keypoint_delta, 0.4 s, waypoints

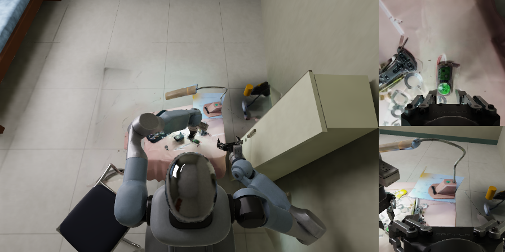R 230 1158 537, -9 55 83, 99 -5 14, 104. L 33 1345 611, 0 100 0, -39 0 -92, 34. Camera 1386, 1 88 47, 100 -1 0

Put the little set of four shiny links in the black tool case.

L409470472503499513496499487
